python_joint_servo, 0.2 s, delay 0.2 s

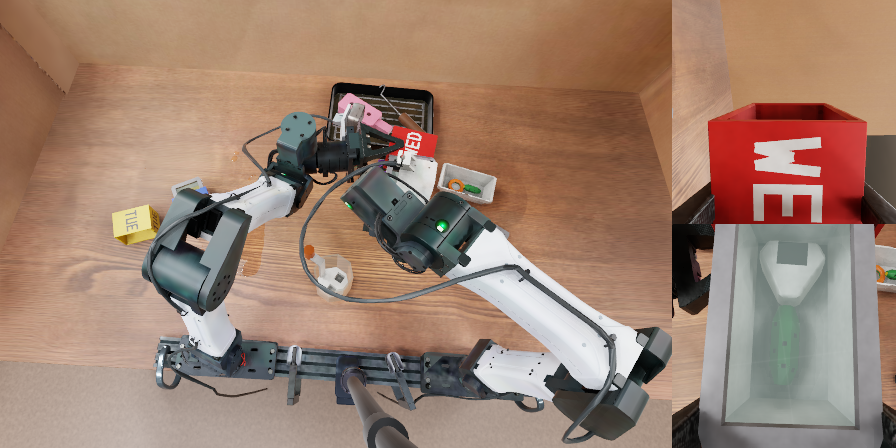R joints 53 82 83 -71 32 54, 251 -66 261, 59 -10 -80, -14 -99 2, 70. L joints -22 106 57 49 60 -88, 370 -55 247, 13 -99 1, -3 0 100, 55. Camera -19 39 858, 37 1 -93, 6 -100 1
right.servo_j([0.928, 1.424, 1.444, -1.245, 0.554, 0.939])
right.gripper.move(0.070)
left.servo_j([-0.392, 1.854, 0.999, 0.849, 1.054, -1.535])
left.gripper.move(0.055)

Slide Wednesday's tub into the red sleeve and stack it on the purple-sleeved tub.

right.servo_j([0.932, 1.416, 1.437, -1.238, 0.577, 0.952])
right.gripper.move(0.030)
left.servo_j([-0.415, 1.778, 0.873, 0.900, 1.061, -1.542])
left.gripper.move(0.014)
